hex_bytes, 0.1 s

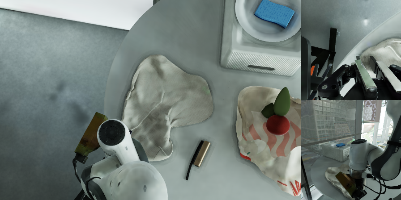R -96 1413 208, 0 100 2, 45 -2 89, 23. Camera 1438, 0 96 26, 100 0 0

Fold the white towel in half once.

800800800800800800FFF
